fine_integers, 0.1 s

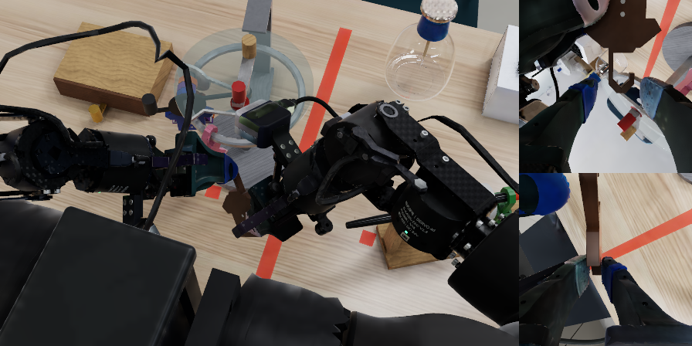R 205 7 155, -14 45 -88, 81 -46 -37, 8. L 235 59 189, 47 -65 -60, 7 70 -71, 36. Camera -49 -77 800, 43 14 -89, 31 -95 0
20531,740,15529,-23338,-12629,-1266,770,23479,5932,18910,-1626,24481,-10435,3639

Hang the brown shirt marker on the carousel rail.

20512,757,15547,-23324,-12641,-1269,0,21404,7493,20198,-1988,24438,-10730,3822
